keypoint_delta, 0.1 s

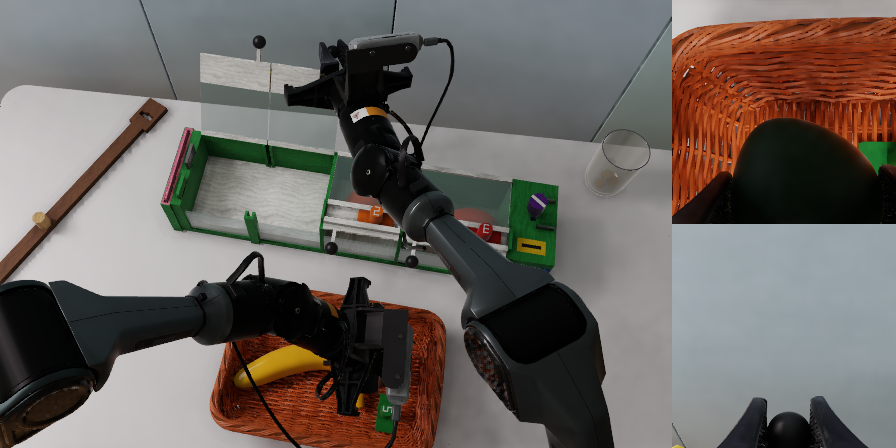R -4 724 577, -30 23 93, 95 14 27, 18. L 59 859 202, 51 86 -2, -11 4 -99, 56. Camera 939, 0 91 41, 100 0 0

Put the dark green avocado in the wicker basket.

R500500500506501502494499499 L511515500506498515504497488
